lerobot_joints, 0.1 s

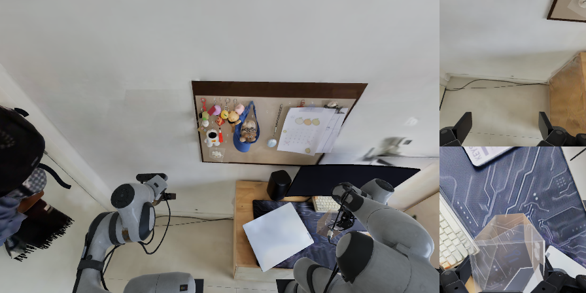R joints -42 -15 2 -148 5 132 77, 324 -565 180, 0 6 -100, -86 51 3, 90. L joints 4 -63 7 -159 3 123 6, 346 363 388, 47 -1 -88, 2 -100 2, 89. Camera -63 75 1153, 70 1 -71, 0 -100 -2
{"right_j1.pos": -41.8, "right_j2.pos": -14.7, "right_j3.pos": 1.9, "right_j4.pos": -148.1, "right_j5.pos": 4.7, "right_j6.pos": 131.6, "right_j7.pos": 77.2, "right_grip.pos": 100, "left_j1.pos": 3.7, "left_j2.pos": -63.1, "left_j3.pos": 7.2, "left_j4.pos": -159.2, "left_j5.pos": 3.1, "left_j6.pos": 123.1, "left_j7.pos": 5.6, "left_grip.pos": 99}

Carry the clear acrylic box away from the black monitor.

{"right_j1.pos": -43.4, "right_j2.pos": -18.1, "right_j3.pos": 12.0, "right_j4.pos": -152.1, "right_j5.pos": -12.4, "right_j6.pos": 134.0, "right_j7.pos": 97.2, "right_grip.pos": 100, "left_j1.pos": 3.7, "left_j2.pos": -63.1, "left_j3.pos": 7.2, "left_j4.pos": -159.2, "left_j5.pos": 3.1, "left_j6.pos": 123.1, "left_j7.pos": 5.6, "left_grip.pos": 99}
